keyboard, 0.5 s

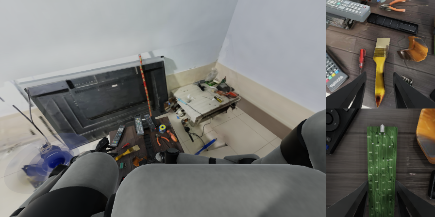R -42 733 226, -27 96 -10, -35 -1 94, 38. L -278 658 290, 64 61 46, 58 0 -81, 40. Base. Camera 755, 1 71 70, 100 -1 0

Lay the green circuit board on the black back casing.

R> a6 r37 w37 i1 e14 l1 x3
